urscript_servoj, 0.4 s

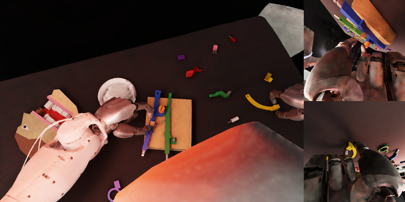R joints 125 -70 -95 100 -97 -38 -17, 291 -446 20, 7 0 -100, -97 23 -7, 27, tips -52 -75 197, -49 -109 197, -28 -77 96, -8 -81 89, 9 -88 81. L joints 65 -44 -1 85 -92 -5 23, 385 -9 96, -30 -65 -70, 86 -50 9, 21, tips -52 77 194, -49 107 193, -29 79 95, -10 81 92, 9 87 82. Camera 186 62 801, 34 -14 -93, -37 -93 0
servoj([2.1737, -1.2282, -1.6639, 1.7501, -1.6913, -0.6650, -0.2926]) # right
rq_move(183) # right
set_thumb([-0.052, -0.075, 0.197]) # right
set_index([-0.049, -0.109, 0.197]) # right
set_middle([-0.028, -0.077, 0.096]) # right
set_ring([-0.008, -0.081, 0.089]) # right
set_little([0.009, -0.088, 0.081]) # right
servoj([1.1280, -0.7634, -0.0137, 1.4876, -1.5987, -0.0880, 0.4049]) # left
rq_move(200) # left
set_thumb([-0.052, 0.077, 0.194]) # left
set_index([-0.049, 0.107, 0.193]) # left
set_middle([-0.029, 0.079, 0.095]) # left
set_ring([-0.010, 0.081, 0.092]) # left
set_little([0.009, 0.087, 0.082]) # left

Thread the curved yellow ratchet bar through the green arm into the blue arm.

servoj([2.1428, -1.2280, -1.6378, 1.7413, -1.6918, -0.6675, -0.2939]) # right
rq_move(255) # right
set_thumb([-0.047, -0.083, 0.193]) # right
set_index([-0.046, -0.103, 0.194]) # right
rq_move(195) # left
set_thumb([-0.052, 0.078, 0.193]) # left
set_index([-0.049, 0.106, 0.193]) # left
